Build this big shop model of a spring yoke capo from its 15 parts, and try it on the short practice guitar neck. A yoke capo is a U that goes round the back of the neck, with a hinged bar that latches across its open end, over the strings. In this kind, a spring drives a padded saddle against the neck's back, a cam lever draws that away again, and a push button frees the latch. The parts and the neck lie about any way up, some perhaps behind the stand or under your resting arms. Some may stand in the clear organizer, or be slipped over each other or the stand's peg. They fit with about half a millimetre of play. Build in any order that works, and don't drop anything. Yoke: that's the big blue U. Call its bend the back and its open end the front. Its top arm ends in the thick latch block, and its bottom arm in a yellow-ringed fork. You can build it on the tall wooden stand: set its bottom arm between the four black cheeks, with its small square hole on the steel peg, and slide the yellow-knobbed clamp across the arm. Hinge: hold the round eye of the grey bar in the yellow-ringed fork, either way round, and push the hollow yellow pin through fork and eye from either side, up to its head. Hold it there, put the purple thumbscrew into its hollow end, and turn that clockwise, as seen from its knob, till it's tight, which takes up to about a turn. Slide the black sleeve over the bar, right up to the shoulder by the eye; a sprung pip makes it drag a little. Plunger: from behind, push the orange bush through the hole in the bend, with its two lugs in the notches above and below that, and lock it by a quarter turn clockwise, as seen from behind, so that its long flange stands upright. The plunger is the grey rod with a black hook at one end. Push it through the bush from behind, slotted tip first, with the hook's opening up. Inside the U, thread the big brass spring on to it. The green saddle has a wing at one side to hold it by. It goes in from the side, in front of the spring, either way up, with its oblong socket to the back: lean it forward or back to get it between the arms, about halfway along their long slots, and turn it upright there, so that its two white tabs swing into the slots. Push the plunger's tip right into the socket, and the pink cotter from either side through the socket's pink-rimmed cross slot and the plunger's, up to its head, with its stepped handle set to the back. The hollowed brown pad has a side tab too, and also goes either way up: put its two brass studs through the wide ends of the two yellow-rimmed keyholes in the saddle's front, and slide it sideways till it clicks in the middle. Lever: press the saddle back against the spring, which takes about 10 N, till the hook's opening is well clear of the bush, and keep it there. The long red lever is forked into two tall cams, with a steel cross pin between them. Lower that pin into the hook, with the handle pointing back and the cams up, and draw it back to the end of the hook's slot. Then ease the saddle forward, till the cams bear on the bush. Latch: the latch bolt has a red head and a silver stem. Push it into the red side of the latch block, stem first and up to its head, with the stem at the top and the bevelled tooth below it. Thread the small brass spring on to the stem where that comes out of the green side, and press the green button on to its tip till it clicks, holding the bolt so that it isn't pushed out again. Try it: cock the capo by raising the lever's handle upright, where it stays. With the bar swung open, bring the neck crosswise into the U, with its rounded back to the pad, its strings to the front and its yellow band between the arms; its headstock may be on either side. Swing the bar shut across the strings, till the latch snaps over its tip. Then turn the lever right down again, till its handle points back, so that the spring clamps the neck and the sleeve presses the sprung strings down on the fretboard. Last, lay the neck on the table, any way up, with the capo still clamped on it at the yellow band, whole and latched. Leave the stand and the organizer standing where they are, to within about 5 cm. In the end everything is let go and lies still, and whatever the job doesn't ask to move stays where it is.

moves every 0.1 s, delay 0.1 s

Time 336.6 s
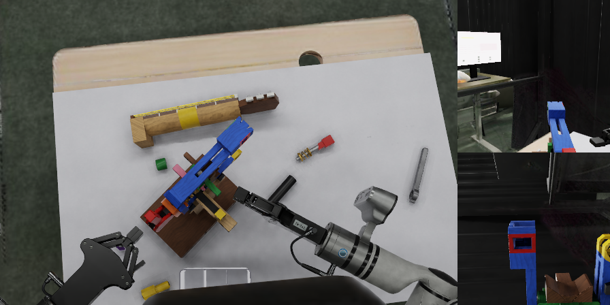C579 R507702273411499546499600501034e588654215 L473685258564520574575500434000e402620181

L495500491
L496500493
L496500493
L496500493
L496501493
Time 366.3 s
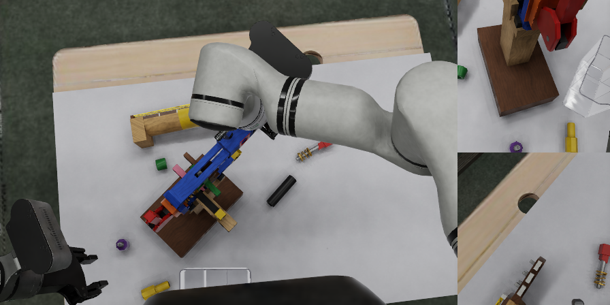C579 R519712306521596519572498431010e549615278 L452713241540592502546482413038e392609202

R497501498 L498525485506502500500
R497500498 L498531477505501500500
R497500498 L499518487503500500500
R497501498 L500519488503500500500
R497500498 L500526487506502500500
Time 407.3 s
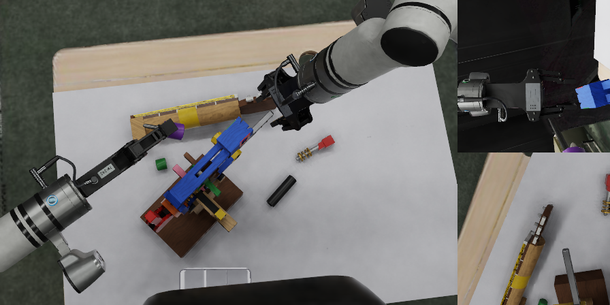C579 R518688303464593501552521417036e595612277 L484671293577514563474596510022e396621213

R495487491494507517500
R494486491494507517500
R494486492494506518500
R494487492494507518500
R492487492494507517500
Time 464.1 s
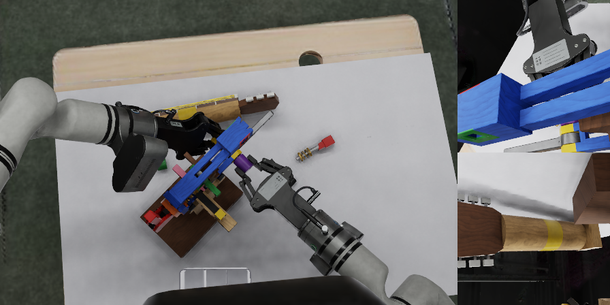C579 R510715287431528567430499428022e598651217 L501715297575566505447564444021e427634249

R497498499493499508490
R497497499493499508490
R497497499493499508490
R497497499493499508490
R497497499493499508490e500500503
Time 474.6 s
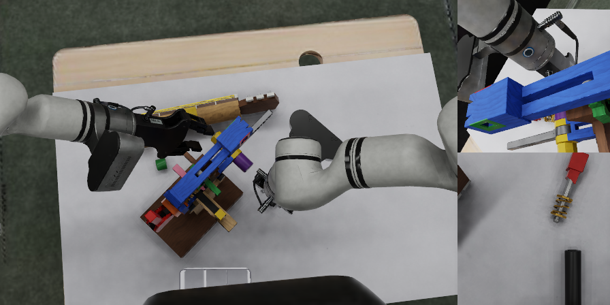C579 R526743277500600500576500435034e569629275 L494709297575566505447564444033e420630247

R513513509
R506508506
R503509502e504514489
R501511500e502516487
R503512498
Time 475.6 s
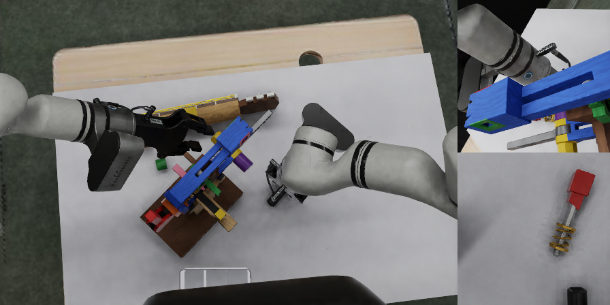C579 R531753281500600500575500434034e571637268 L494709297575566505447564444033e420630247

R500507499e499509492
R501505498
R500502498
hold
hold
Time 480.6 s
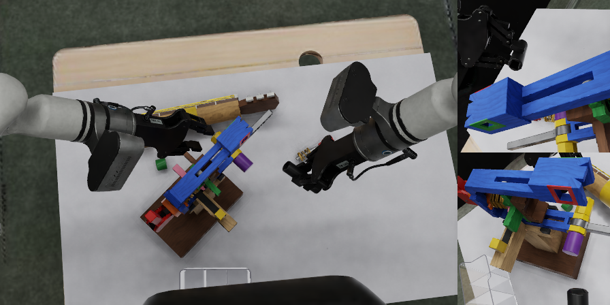C579 R532704280447582479527540587018e611613265 L494709297575566505447564444033e420630247

R500485499503483506490
R499485498503483505490
R499484498503483505490
R499484499503482506490
R500485499503483506490
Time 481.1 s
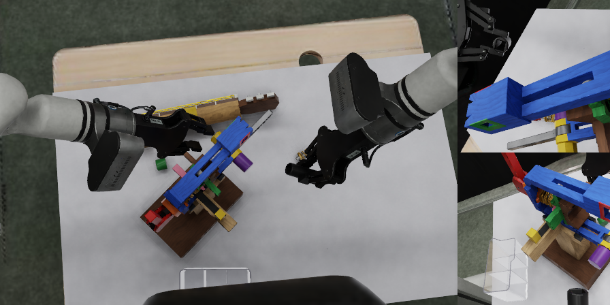C579 R532696280447578467493535593018e607612269 L494709297575566505447564444033e420630247

R499484498503483506490
R499484498503482506490
R498490499501490504490
R498496499
hold
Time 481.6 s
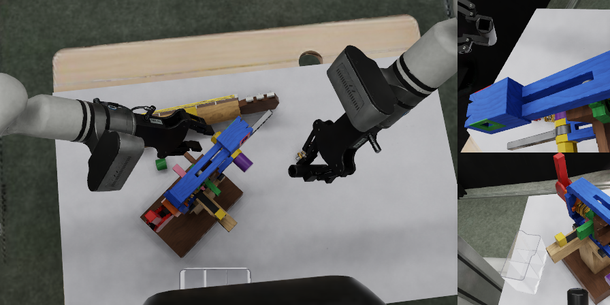C579 R532690279450576457467529590018e602611273 L494709297575566505447564444033e420630247

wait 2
R505499506506500501490 L488509505499496505500
R511499513511499501490 L477518510498492509500
R514500515512500501490 L474519511499492510500
R511501515512500501490 L475518511499492509500
R510503515512500501490 L472519512500491510500
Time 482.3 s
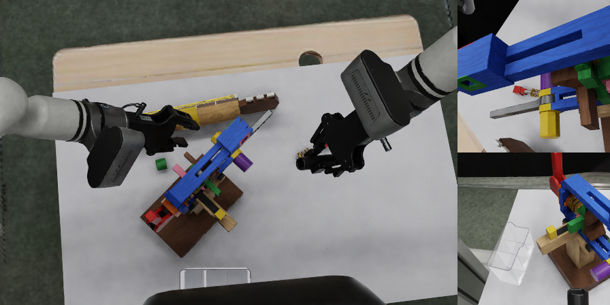C579 R535690283449580467465516592018e608609269 L486715300566574511447557437033e418629246

R508503514512500501490 L472518512500491510500
R507503513512500501490 L472516512500492509500
R506504515512500502490 L470516513501492509500
R506505514512500501490 L470514514502492509500
R505505513512501501490 L470512515502491509500
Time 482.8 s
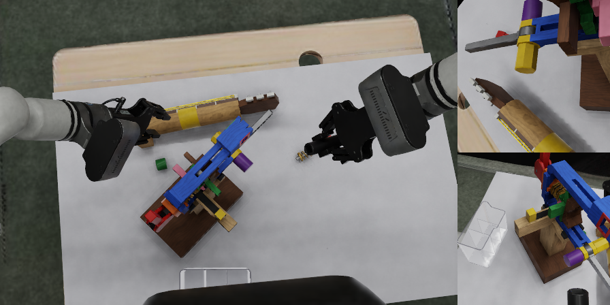C579 R538691290447583485464494593018e615608263 L472724307550584521450548428033e416627246

R504505514512500502490 L469511516503491509500
R505506514512500501490 L469509517504492509500e498501497
R503506513512500501490 L469507517505492508500e497502496
R502507513512500502490 L470506518506491508500
R501507512512500502490 L469505517505491508500
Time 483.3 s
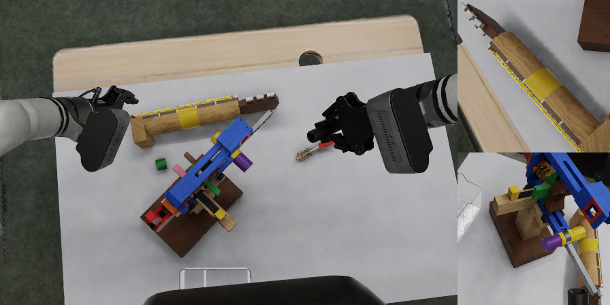C579 R540694297445583503464473589018e620609256 L456729315533588533456545422033e415627246

R499508512512500501490 L469500521507493507500
R498509512512500501490 L470497523509493506500
R499509511511500502490e503517484 L471497521509493506500
R498510511512499502490e502520482 L475493522510494505500
R495511512513500502490 L478488526512495503500
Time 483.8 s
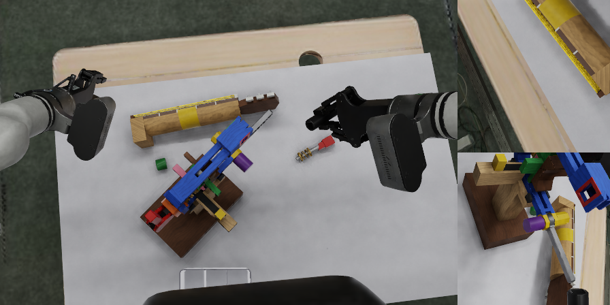C579 R540698303443579520464453581018e622615249 L442729326517585549463552423033e414626245

R495509509511500502490 L482490522510496503500
R494511511513499502490 L489486521512497500500
R492515515516500503490 L499480525516499497500
R489519515517500503490 L512480518515502492500
R487519514517500503490 L524482510513506489500
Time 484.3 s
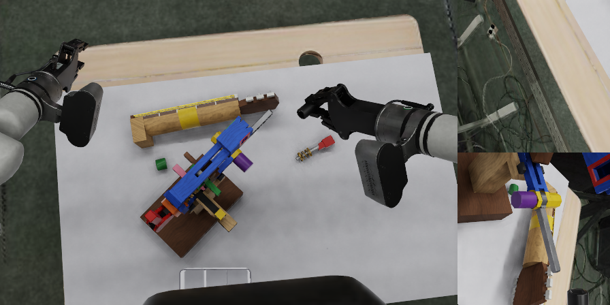C579 R537705310440569539465432565018e620626241 L437721339516571569468570436033e413628242

R485518513515500503490 L528484502508508488500
R485517512513501504490 L531486497505509489500
R488512510510502504490 L525491495504508493500e502500501
R487511504505502505490e465539465 L524497488501508493500e500504497
R483512497503502505490 L527502480498509492500
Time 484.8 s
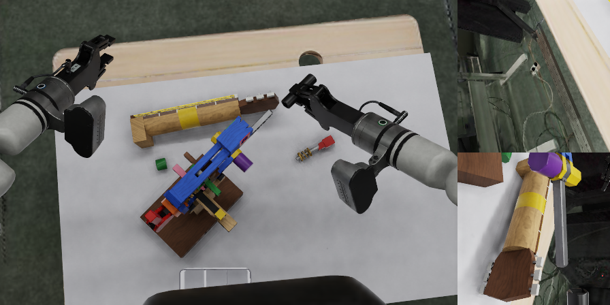C579 R532713317438555556464417543019e610641232 L452715338537557573477582447033e414624246

R481510497505500503490 L527502480498509492500
R490505498502501503490 L526501479497509492500
R495501498499501503490 L526503475496509493500
L523505475496508494500e501508494
L513504483497505496500
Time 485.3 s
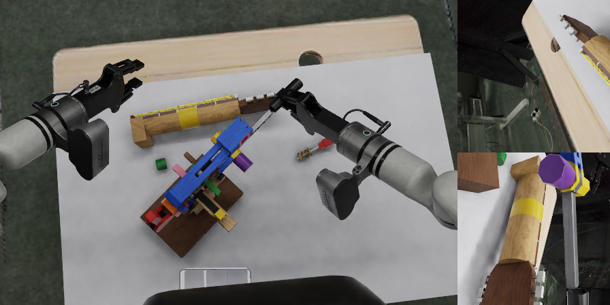C579 R527716317436550558468414539019e599650224 L465716327556555562481582446033e415625247

L508504486497504497500
L509504486496504496500
L511504486497505497500
L509503488498504498500e499507493
L507503490498502498500e498507492
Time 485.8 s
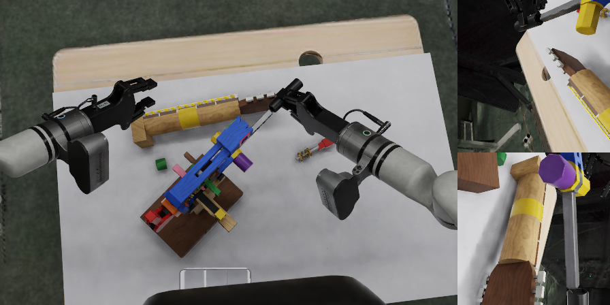C579 R527716317436550558468414539019e599650224 L470718319564554555482580442033e416627245

L503504491498502499500
L503502494
L504502495499502499500
L503501495
L503502494499501499500e499505494
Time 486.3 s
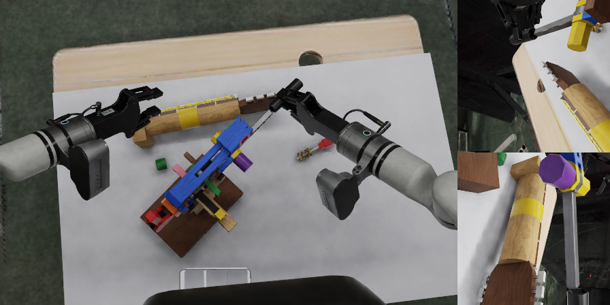C579 R527716317436550558468414539019e599650224 L473719316567554551483578440033e416629244

L503501494498501499500e499505494
L500502496
hold
hold
hold
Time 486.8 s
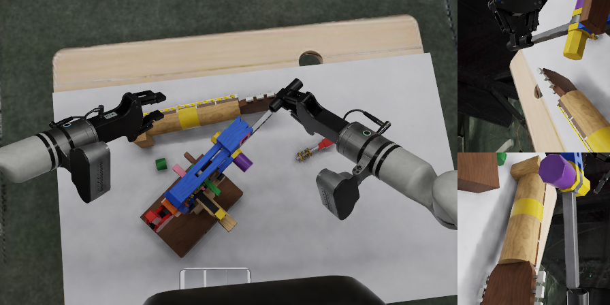C579 R527716317436550558468414539019e598651224 L474719314568554549483578439033e415630242

R500501500504499504490
R500503500508498508490
R496502496503500509490
R492497497500501505490
R497498500
hold
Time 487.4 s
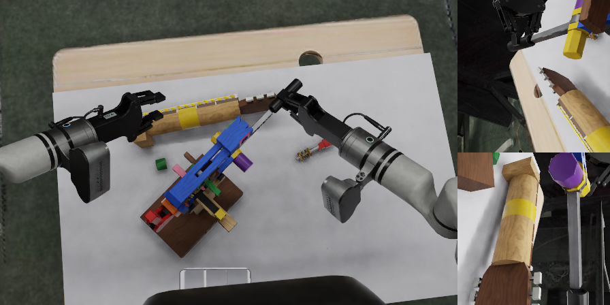C579 R527717317432541561474409532019e590654221 L473719314568554549483578439033e415630242

hold
hold
R498500497500500501490
R497500495501500502490
R498500497
R498500498
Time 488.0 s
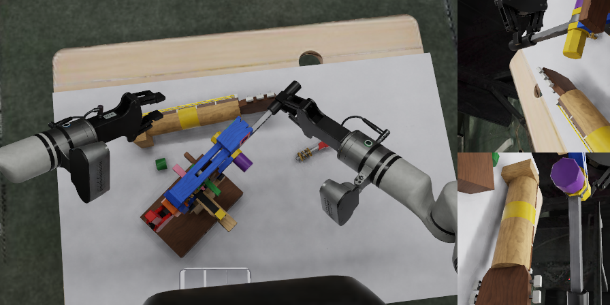C579 R526717316432540561475408531019e589654220 L473719314568554549483578439033e415630242

R497500497
R496500496e506498499
R495499495e507498499
R495499494
R493500493
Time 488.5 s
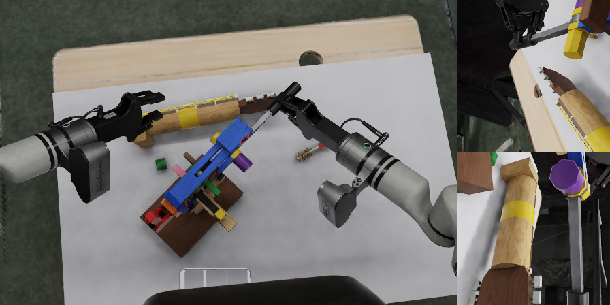C579 R526717315433539563476408532019e590654219 L473719314568554549483578439033e415630242

R492500493
R492500493
R500500500500500500490
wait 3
R500501501500498500490
R500501503500497500490
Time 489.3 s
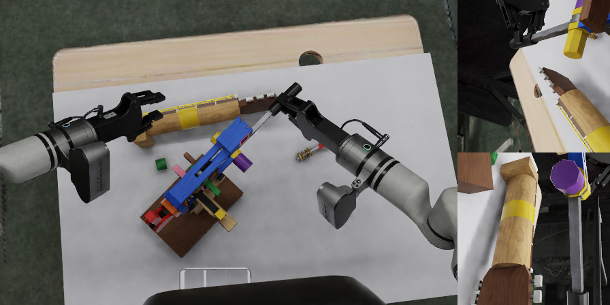C579 R526717315433540563476408532019e590654219 L473719314568554549483578439033e415630242

R500500502
hold
R502501500
R502501500
hold
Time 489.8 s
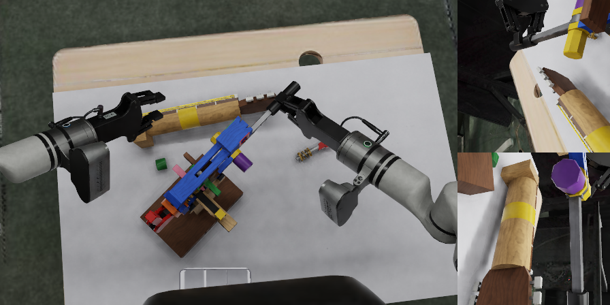C579 R526717316432539561475408531019e590654221 L473719314568554549483578439033e415630242

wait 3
R501500501502500502490
R501500502504499504490
R497499501502500504490
R495496501
R498498501
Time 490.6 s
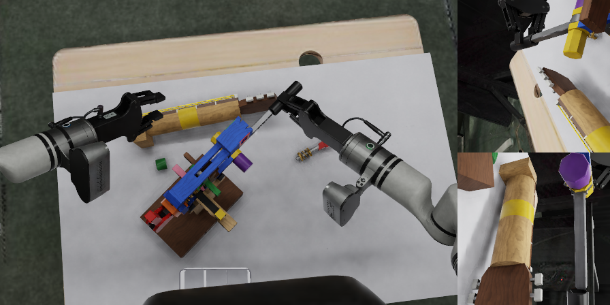C579 R526718316430535562478407528019e588655222 L473719314568554549483578439033e415630242

R500499500
hold
R498499499
R497500497
R496500496
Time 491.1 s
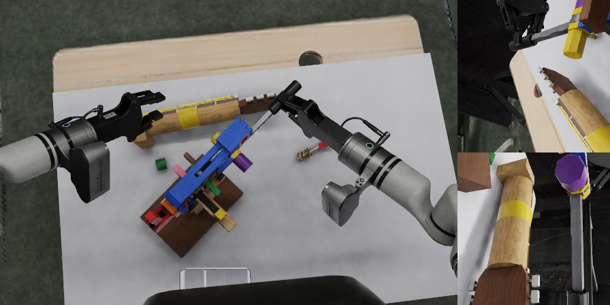C579 R526717316430535563478406528019e588655222 L473719314568554549483578439033e415630242

R495500495
R495500496
R494500495e506498500
R493500494e507498500
R500500500500500500490
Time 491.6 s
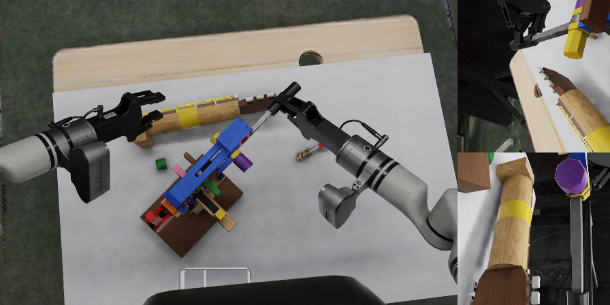C579 R526717315432535564478406528019e588655221 L473719314568554549483578439033e415630242

hold
hold
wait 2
R500499500
R502499502499498501490
R501499502
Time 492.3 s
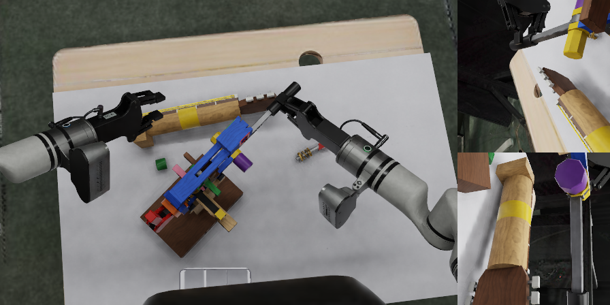C579 R526717315431535563478406528019e589654221 L473719314568554549483578439033e415630242

R501499502
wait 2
R500500499
R499500498
R497500497
R495500496
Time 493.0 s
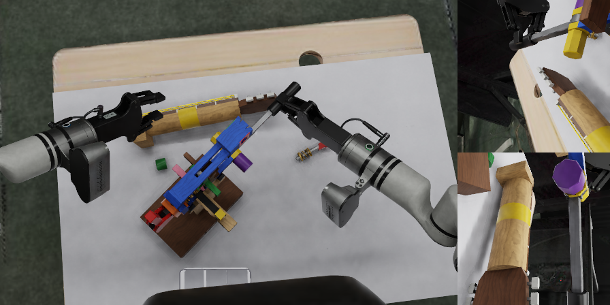C579 R526717315430535562478407528019e590654222 L473719314568554549483578439033e415630242

R495500496
R494499495
R493499494e504498499
R492500493e505498499
R500500500500500500490
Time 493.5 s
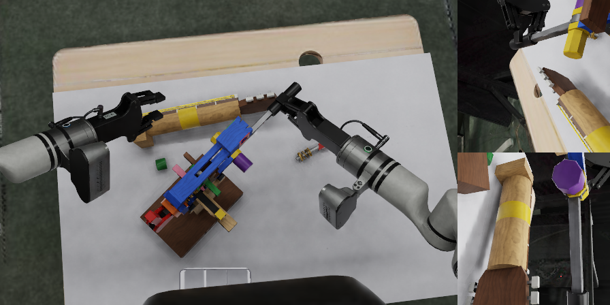C579 R526717315432535564479407529019e590654221 L473719314568554549483578439033e415630242

hold
hold
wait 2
R499500500
R499501501
R500501502500498500490
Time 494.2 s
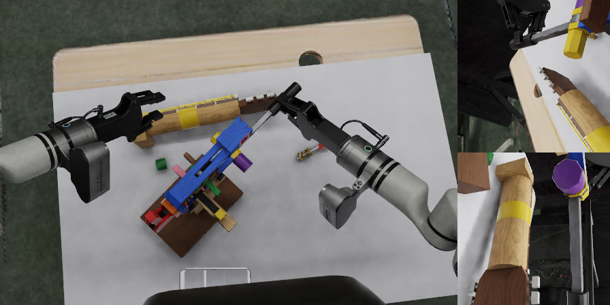C579 R526717315431535564479407529019e591654221 L473719314568554549483578439033e415630242

R500501503
R500500502
hold
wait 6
R501500501501500501490
R500499501501499502490
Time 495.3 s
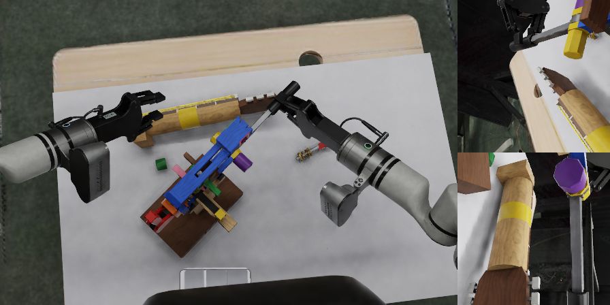C579 R526717316430535563478407528019e591654223 L473719314568554549483577439033e415630242

R498499500
R498498501
hold
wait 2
R499499499
R497499497
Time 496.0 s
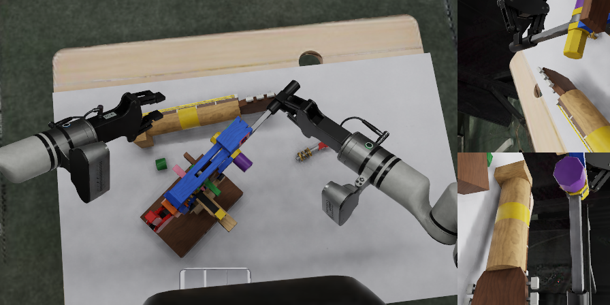C579 R526717316429534562480406527019e591654224 L473719314568554549483577439033e415630242

R496500496
R495501495
R495500495
R494500494
R493500493
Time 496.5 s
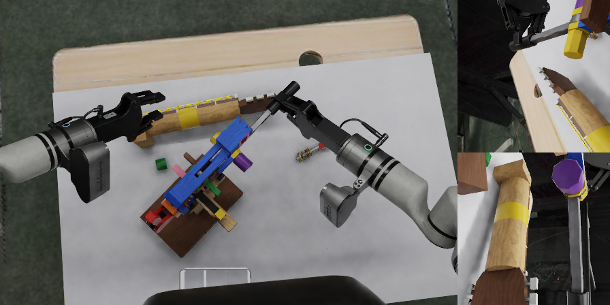C579 R526717316430534563480406528019e590654223 L473719314568554549483577439033e415630242

R492500493
R491500492
R491500492e504499500
R500500500500500500490
hold
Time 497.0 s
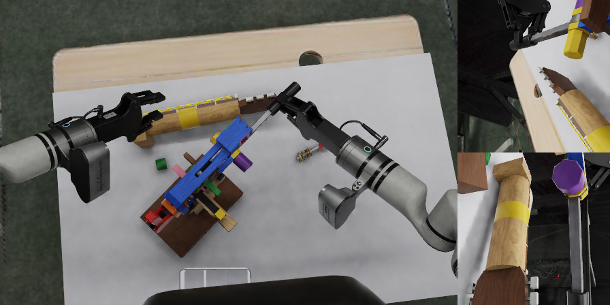C579 R526717315431534564480406528019e591654222 L473719314568554549483577439033e415630242

hold
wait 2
R500501500
R501501502500498500490
R501501504
R503501505501498500490
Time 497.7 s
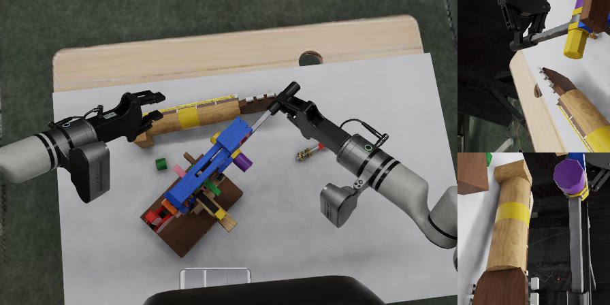C579 R526717316430534563480406528019e591653224 L473719314568554549483577439033e415630242

R503500504
R501499503
hold
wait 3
R502500501494500493490
R502501502489499487490
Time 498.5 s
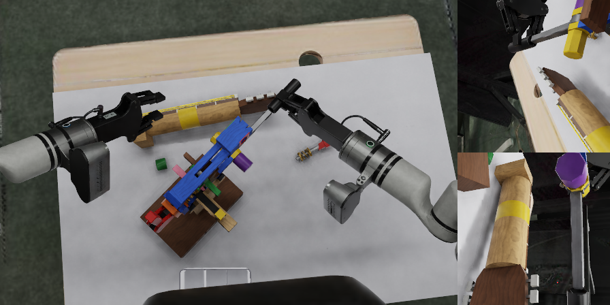C579 R526717317429536561478407529019e593651229 L473719314568554549483577439033e415630242

R508501503489498483490
R509501503489498483490
R508498505491497483490
R507497507491497483490
R503494507493497487490
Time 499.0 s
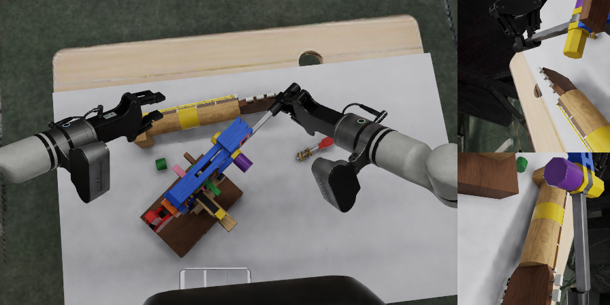C579 R527719315442566547456425550018e610631252 L473719314568554549483577439033e415630242

R499492506495498491490
R498496501496500494490
R498497501
R500499502
hold
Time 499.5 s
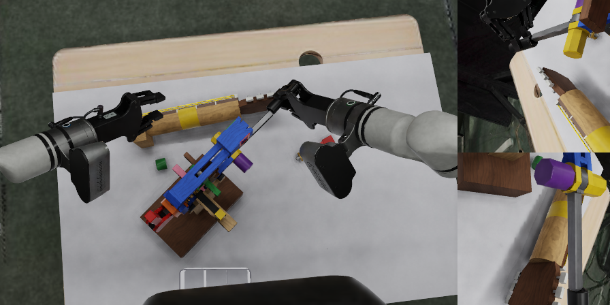C579 R526718316449576540446435554018e602613272 L473719314568554549483577439033e415630242

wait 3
R503499499500501499490
R504499498499502497490
R502499499
hold
hold
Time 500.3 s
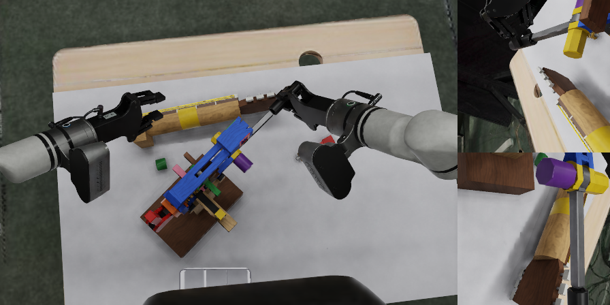C579 R527717316452578540446437556018e601611274 L473719314568554549483577439033e415630242

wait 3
R499499498499500499490
R497499496498500498490
R497499497
R497500498
R496500497
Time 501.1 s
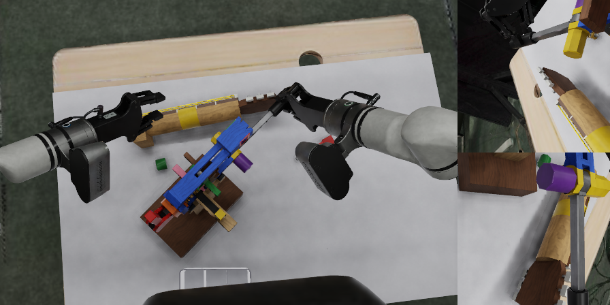C579 R527717315454579539445439557018e600611274 L473719314568554549483577439033e415630242

R495500495e505508494
R494500493e506510493
R495501492498502501490
R493500492
R491500491
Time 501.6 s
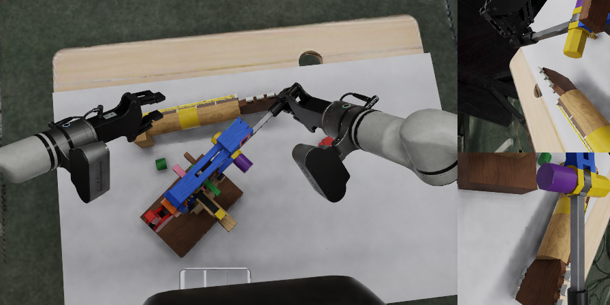C579 R527717315455580541444439557018e601613273 L473719314568554549483577439033e415630242

R491500492e503507495
R491500492498498502490e504507495
R492501491497500503490
R492500492498499503490
R492500492499498502490
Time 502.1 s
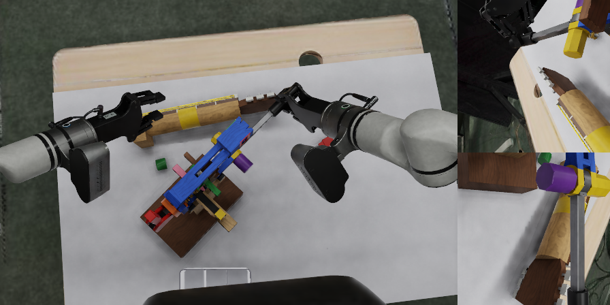C579 R527717315456580541444440557019e602614272 L473719314568554549483577439033e415630242

R491500492
R491500492498498502490
R491500492498499502490
R491500492
R493500493498498502490
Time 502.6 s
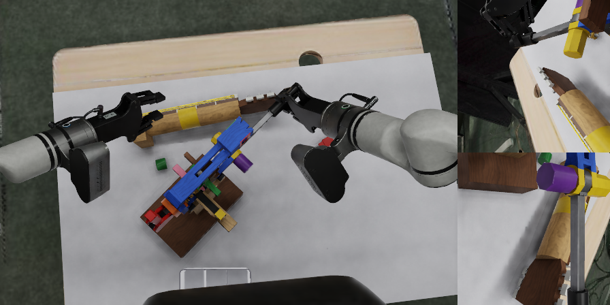C579 R527717315456580541444440557019e602615272 L473719314568554549483577439033e415630242

R494500494498498502490
R495499495
R496500497e505506494
R497500498e505507493
R499501498498502502490
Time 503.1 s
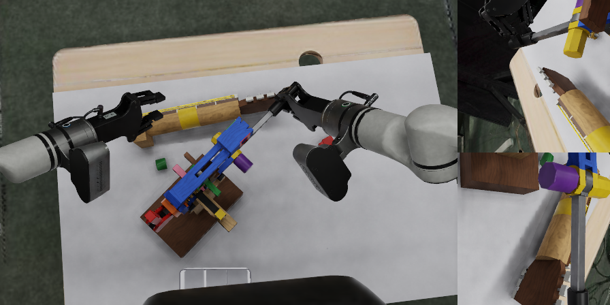C579 R527717315455580540443440556018e603615271 L473719314568554549483577439033e415630242

R499500499
R500500501
hold
hold
hold
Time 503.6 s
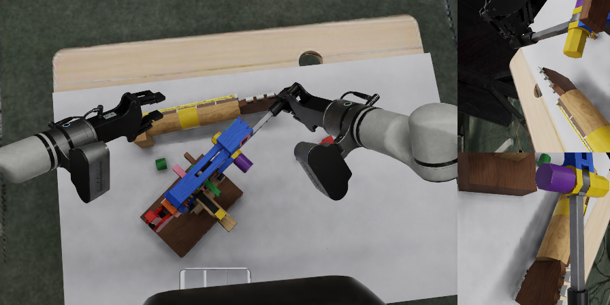C579 R527717315454580540445440557018e604615270 L473719314568554549483577439033e415630242

hold
R499500499
R499500499499499499490
hold
hold
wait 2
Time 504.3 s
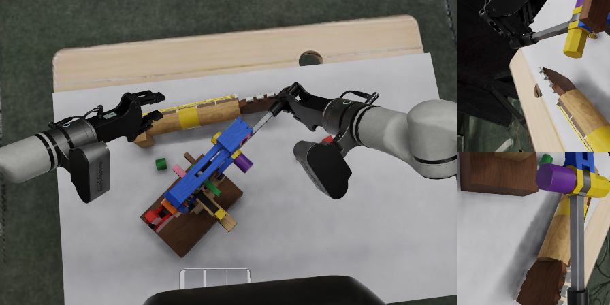C579 R527717315455580539444441557019e603615271 L473719314568554549483577439033e415630242

R498500498
R497500497
R495500495
R494500493
R494500493e503509494
R492499493e504510493
R492500491498501502490
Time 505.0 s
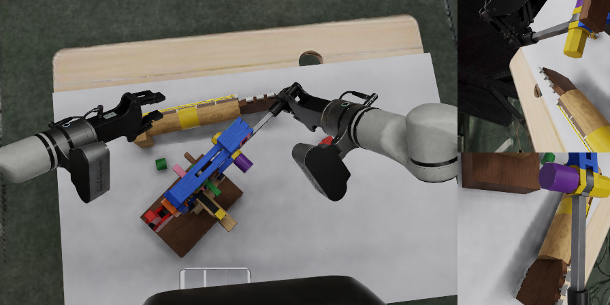C579 R527717315456580540443441556019e604616270 L473719314568554549483577439033e415630242

R490500490
R489500490
R500500500500500500490
hold
hold
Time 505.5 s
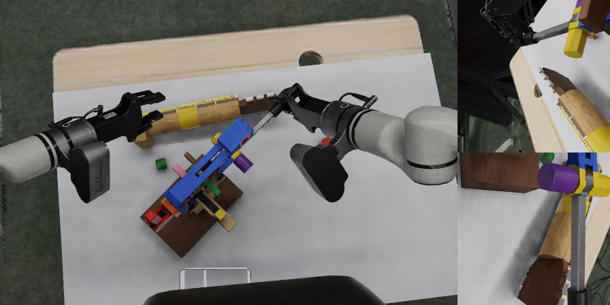C579 R527717315457581541443441557019e604618269 L473719314568554549483577439033e415630242

hold
hold
R499500500
R499500501499499501490
R500500501498499502490
R500499502
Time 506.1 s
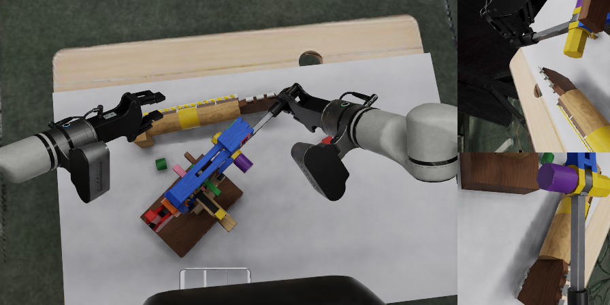C579 R527717315456581539444441558019e604617269 L473719314568554549483577439033e415630242

R500499502e503501498
Re503502497
hold
hold
hold
